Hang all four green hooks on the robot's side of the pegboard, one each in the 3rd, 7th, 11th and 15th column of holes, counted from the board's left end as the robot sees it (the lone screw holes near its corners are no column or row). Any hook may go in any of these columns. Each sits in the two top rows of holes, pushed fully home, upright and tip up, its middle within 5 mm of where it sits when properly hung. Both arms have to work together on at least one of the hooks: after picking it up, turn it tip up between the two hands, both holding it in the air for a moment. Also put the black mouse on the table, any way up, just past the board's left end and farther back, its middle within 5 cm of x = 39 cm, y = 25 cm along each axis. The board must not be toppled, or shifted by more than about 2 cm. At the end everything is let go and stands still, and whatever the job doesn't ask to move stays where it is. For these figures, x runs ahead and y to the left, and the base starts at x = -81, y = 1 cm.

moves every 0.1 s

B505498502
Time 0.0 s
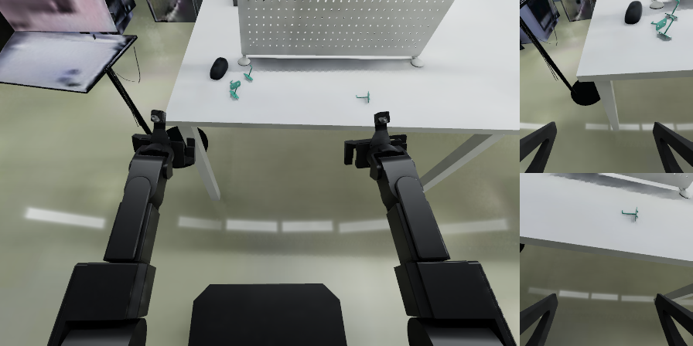C559 R574630349509553584599483500099e580606232 L439628351493551586599514500099e431606233

B509496501
B514494500
B517492500
B518491500
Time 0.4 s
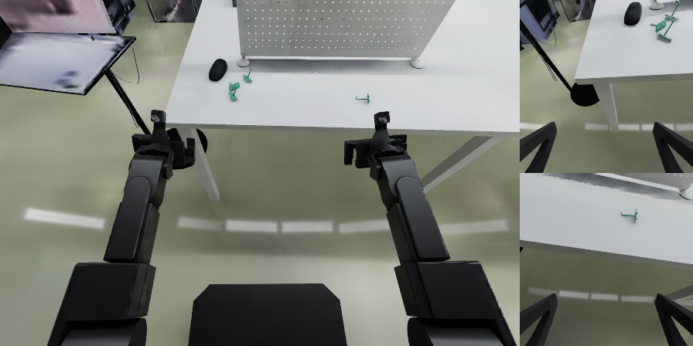C560 R572630352507553584599483502099e580606235 L437628352492551586599514501099e430606234

B518491500
B518491500
B519491500
B519491500
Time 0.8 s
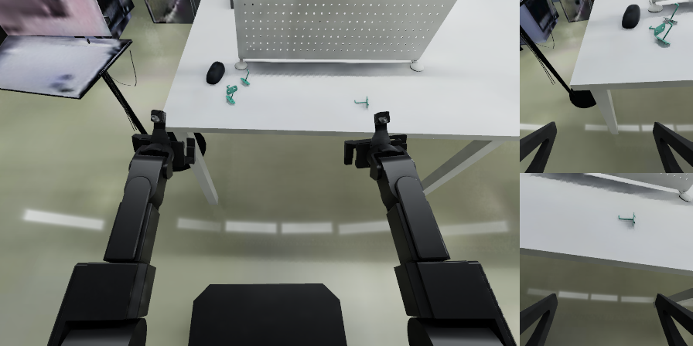C559 R574628353508553584599483501099e581604235 L438626353492551586599514501099e432604235

B519491500
B519491500
B518491500
B518491500
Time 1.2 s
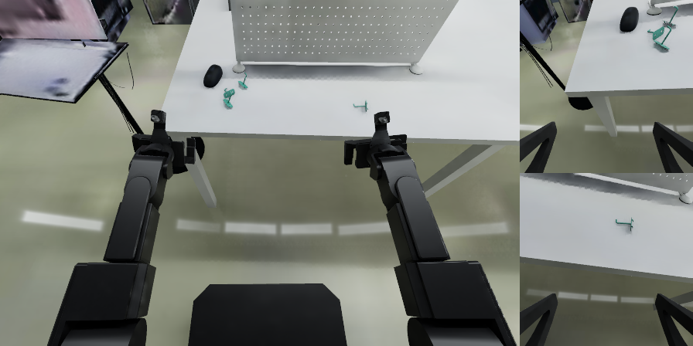C560 R574630353508553584599483501099e582605235 L439627353492551586599514501099e432606235

B518490500
B518490500
B518490500
B519491500
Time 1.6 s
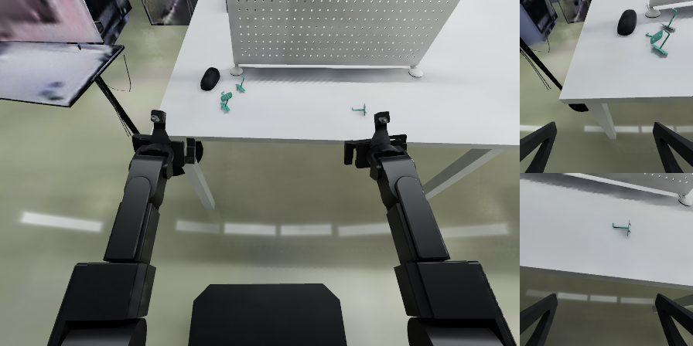C560 R574631352508553584599483501099e581606234 L438628353492551586599514500099e431607234

B519491500
B519491500
B519491500
B518491500
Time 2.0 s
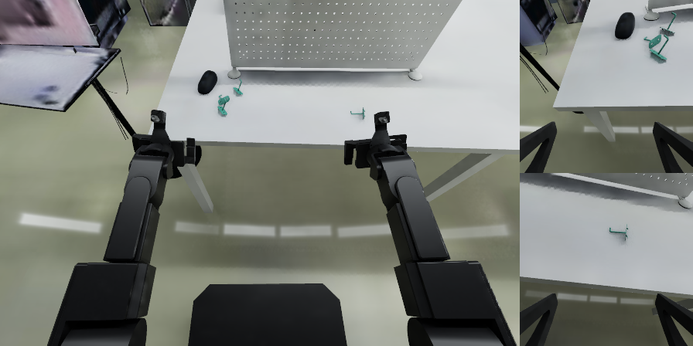C559 R575629354507553585599483502099e583604236 L440626354491551586599514501099e434605235

B518491500
B518491500
B518491500
B518491500
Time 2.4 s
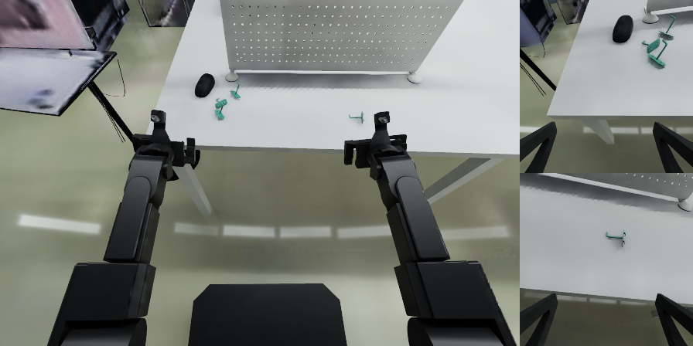C559 R573628352508553584599483501099e580604235 L437626353492551586599514500099e430604235

B518491500
B519491500
B519491500
B519491500
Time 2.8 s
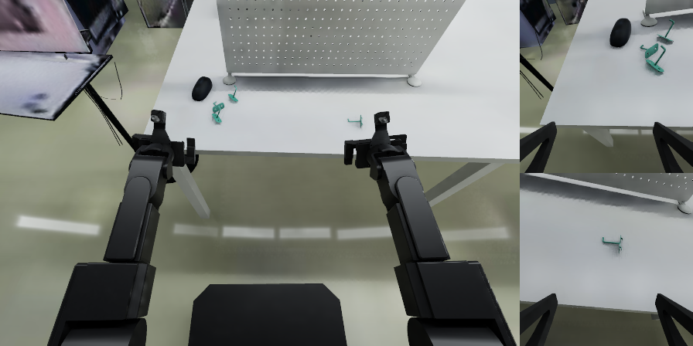C560 R575626352507553585599483502099e584601235 L440623352491551586599514502099e434602233

B519491500
B518491500
B518491500
B518491500
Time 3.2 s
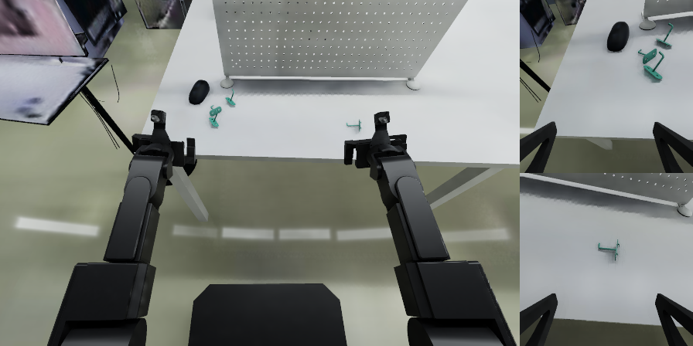C560 R574628352507553585599483502099e583604234 L439626352491551586599514501099e433604233

B518490500
B518490500
B518490500
B519491500
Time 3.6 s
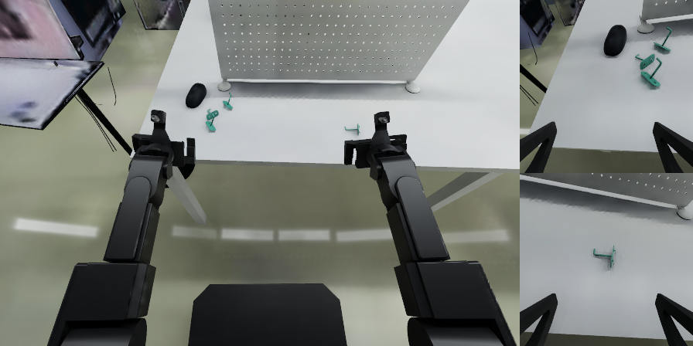C560 R575628349507553584599483502099e583604232 L439626349492551586599514501099e433604231

B519491500
B519491500
B519491500
B518491500
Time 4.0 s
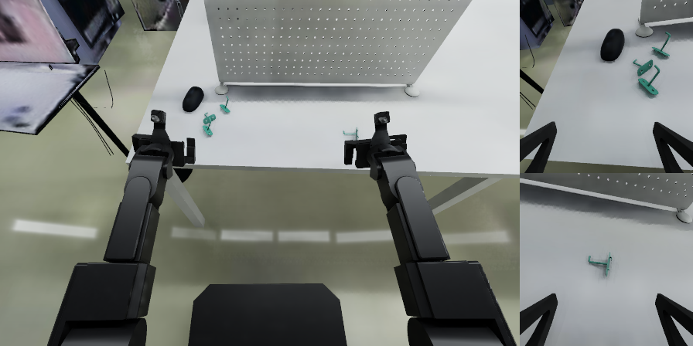C560 R576630351507553584599483502099e584605233 L440627351492551586599514501099e434606232

B518491500
B518491500
B518491500
B519491500
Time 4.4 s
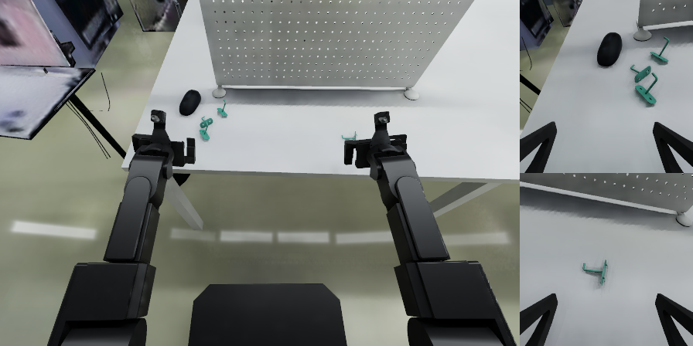C560 R575629349508553584599483501099e582605231 L440627350493551586599514500099e433605232

B519491500
B519491500
B518491500
B518491500
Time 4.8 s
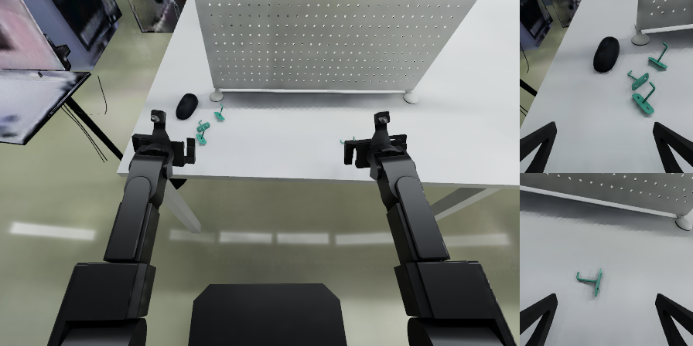C560 R574630352508553584599483501099e581606235 L439628353492551586599514500099e431606235

B518491500
B518491500
B518491500
B518490500
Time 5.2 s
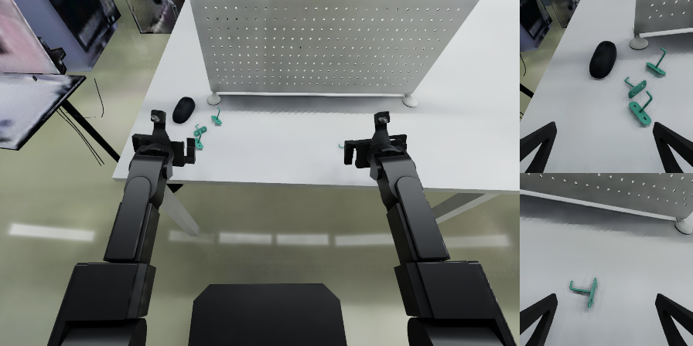C560 R574630354507553585599483503099e583606236 L438628352491551585599514502099e433606234

B519490500
B519490500
B519491500
B519491500
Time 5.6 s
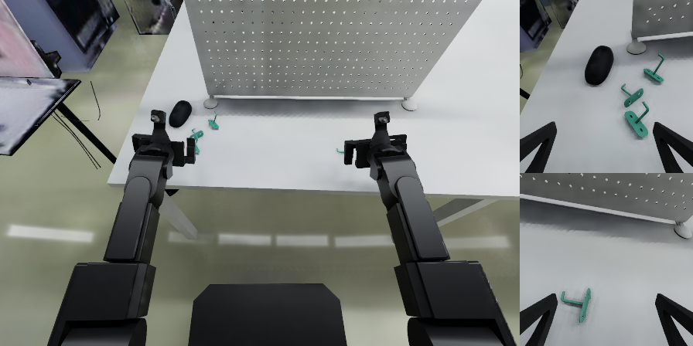C560 R573631354508553584599483502099e581607237 L438629354492551586599514501099e432607236

B518491500
B518491500
B518491500
B518491500
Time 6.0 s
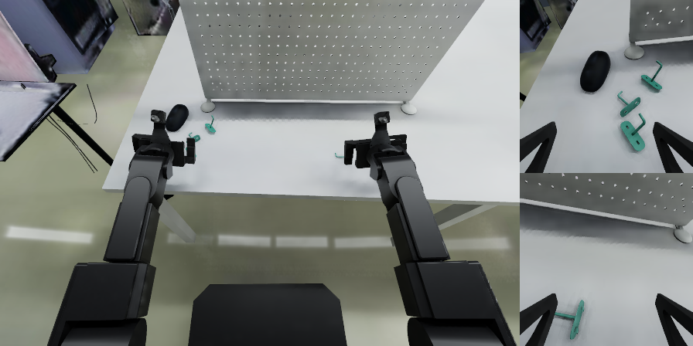C560 R574628353508553584599483501099e581604235 L439626354493551586599514500099e432605236

B519491500
B519491500
B519491500
B519491500
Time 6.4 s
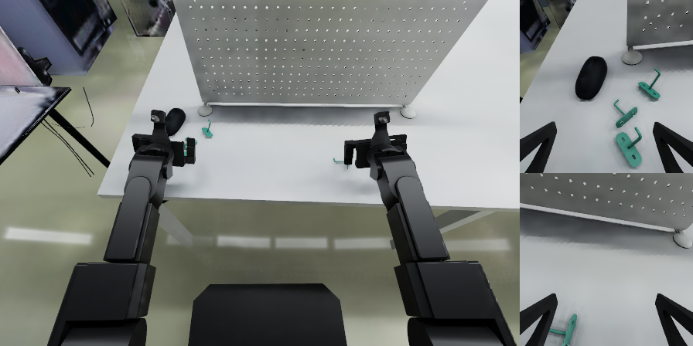C559 R572627351509553584599483499099e578603234 L437625355494551586599514499099e428603236

B518491500
B518491500
B518491500
B518491500
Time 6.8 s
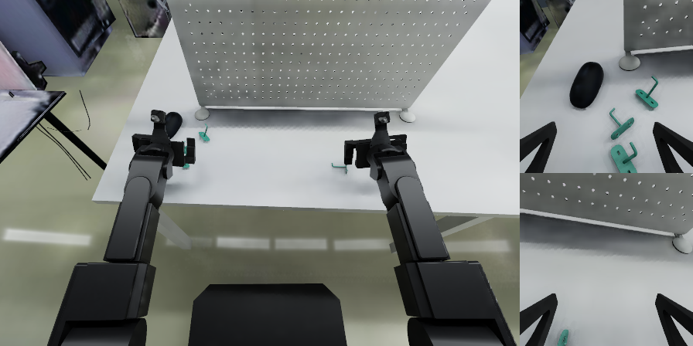C560 R576631350507553585599483502099e584607232 L441629350492551586599514501099e435607231

B518491500
B518490500
B519490500
B519490500
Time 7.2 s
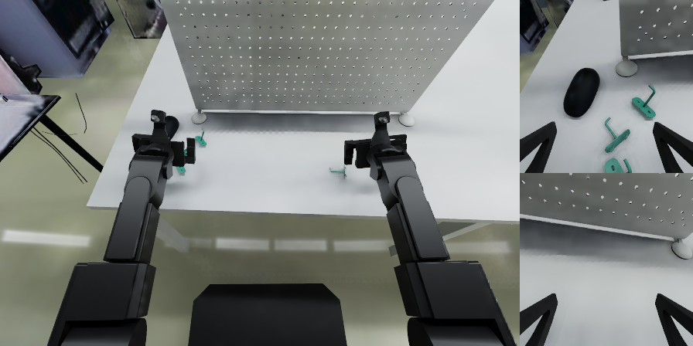C559 R573630352509553584599483500099e579606235 L437628354493551586599514500099e430606236

B519491500
B519491500
B518491500
B518491500
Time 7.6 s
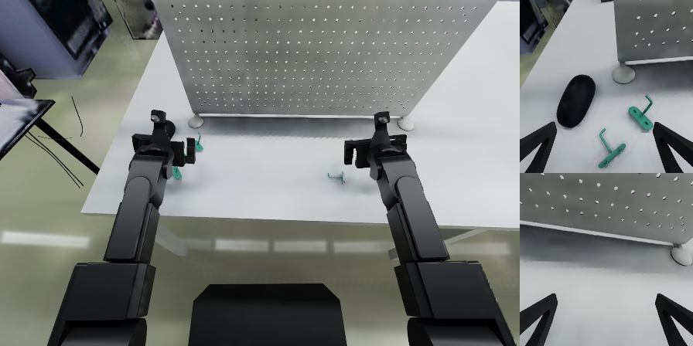C560 R573630350507553585599483502099e582606232 L438628349491551586599514502099e432607231

B518491500
B518491500
B518491500
B519491500
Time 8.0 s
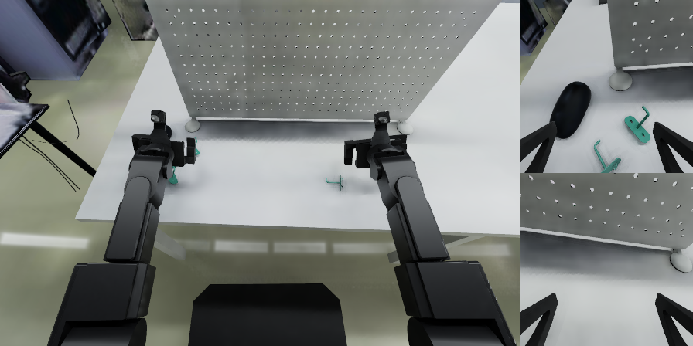C560 R576630352509553584599483500099e582606234 L441628354493551586599514500099e433606236

B519491500
B519491500
B519491500
B518491500
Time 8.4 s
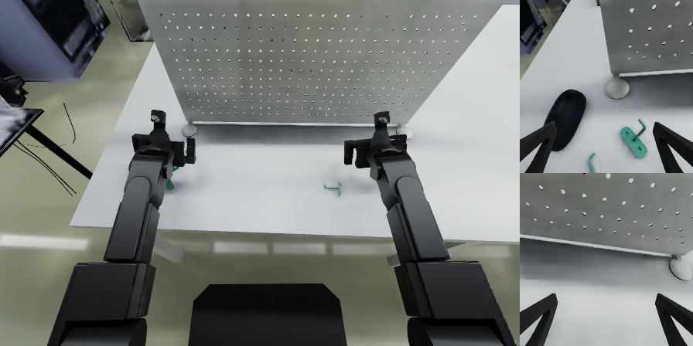C560 R575630351508553584599483502099e582606234 L439628352492551586599514501099e433606233

B518491500
B518491500
B518491500
B518491500
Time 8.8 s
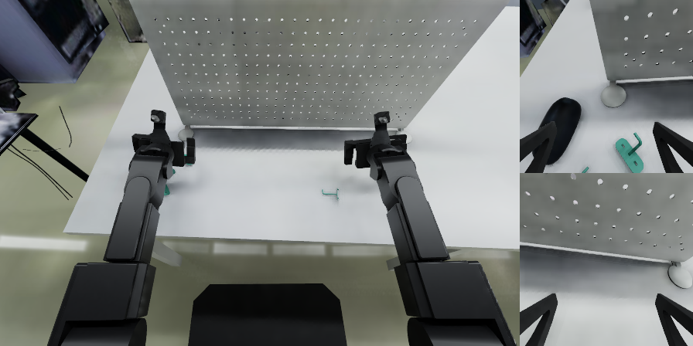C560 R574630349508553584599483501099e582606231 L439628349492551586599514501099e432606231

B518490500
B518490500
B519491500
B519491500
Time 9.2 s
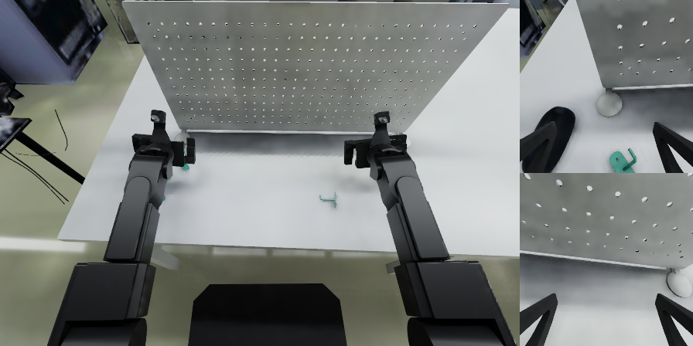C559 R575630353508553584599483501099e583606235 L440627354492551586599514501099e433606235

B519491500
B519491500
B518491500
B518491500
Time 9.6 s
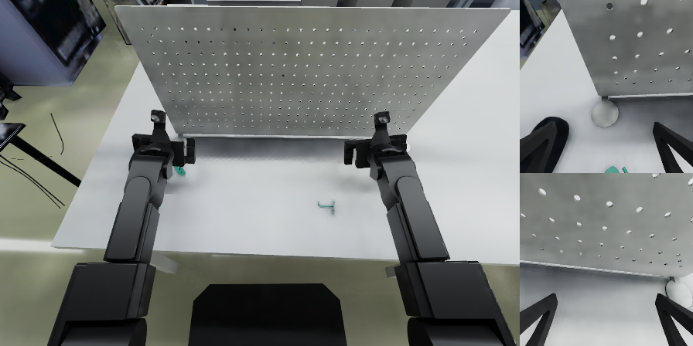C559 R570627356508553584599483501099e577603238 L435624357493551586599514500099e427603238

B514493500
B509495500
B505497500
hold
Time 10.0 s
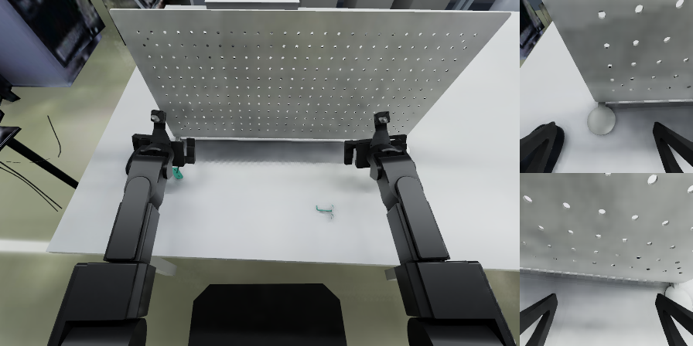C560 R573629353508553584599483502099e581605235 L438627353492551586599514501099e431605235

hold
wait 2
R499500497499498500500 L499500497498499499500
R497500495499496499500 L499501495496498499500
R493500488497490499500 L497499489493496497493
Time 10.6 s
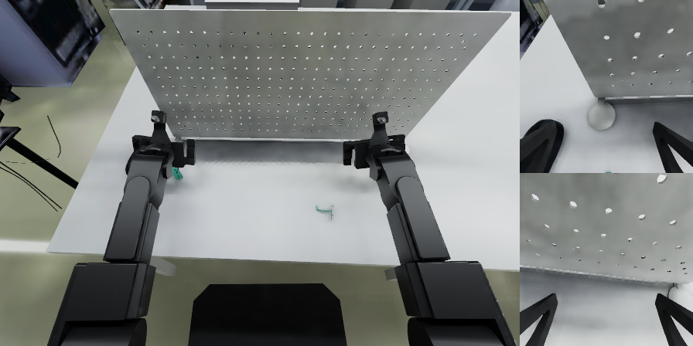C560 R571630352504555584599484506099e582605234 L437628351491556582599514501098e432606234

R492500481495485498500 L495497483490494496493
R493500473494481496494 L495496476486492494487
R489498471494478496494 L498499471483490492491
R486498469494476496493 L498497471483490492487
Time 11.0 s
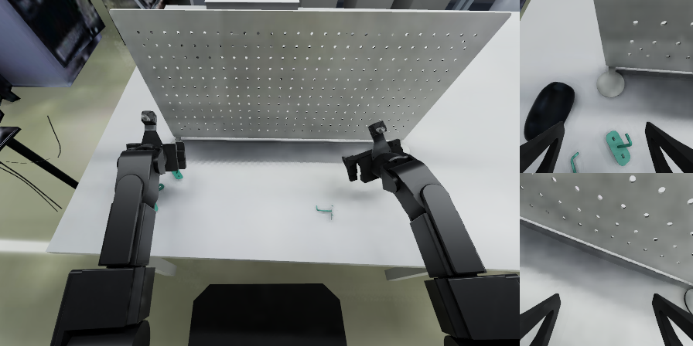C560 R566631342482562576592484535092e594601230 L434629341486575565599508511081e433606233

R486499469493476496500 L497497471483490492492
R487500468493476496495 L495497471483490493487
R486499468493475496500 L496497472483490493491
R487501468492476496495 L496497473483490493487
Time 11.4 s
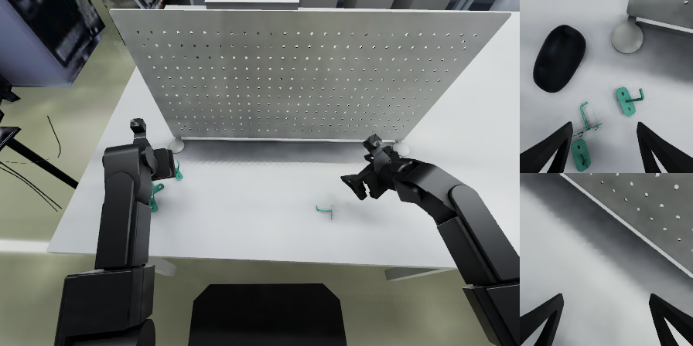C560 R560631329461571559574486566086e606594229 L432631327487592538597504524064e433606233

R487501469493476496500 L495497473483489493492
R486500470493476496494 L495496475483489493487
R486498472493476496500 L496495476483490493492
R486496474494476497494 L475498465477496504490e351396562
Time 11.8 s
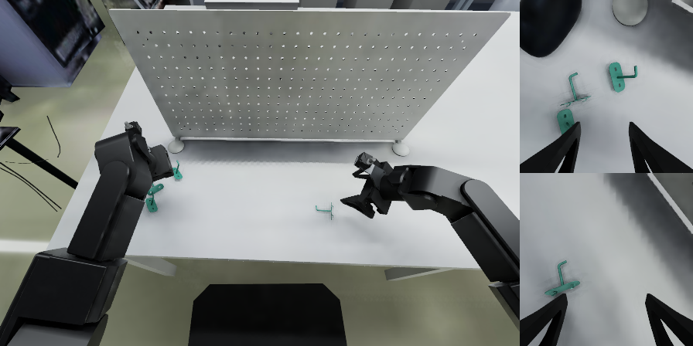C560 R554632316448578534547493588078e614587232 L435629322500598522593492537048e413596241

R486498473494476497500 L469506454473493503494e396407550
R489501476494479497500 L477509458478495503494e442436531
R492501481494482497500 L481501480490499506500
R497502488496489497500 L500497496
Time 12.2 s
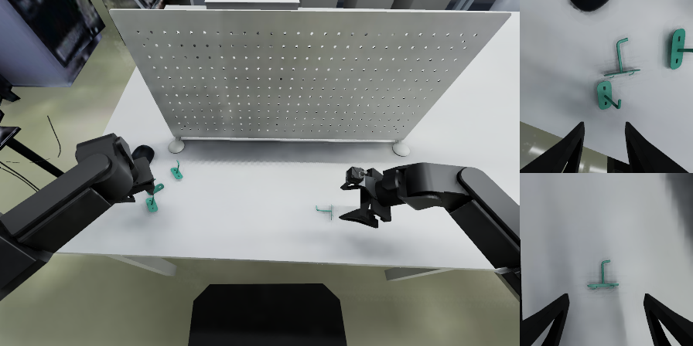C560 R548631306443581513520499598075e618583239 L427631310496600498590504544041e389574252

R500502493498494498500 L505498500
R502502495498497499500 L503498501e496491507
R502501499 L503498501e496491507
R504501502 L498495503
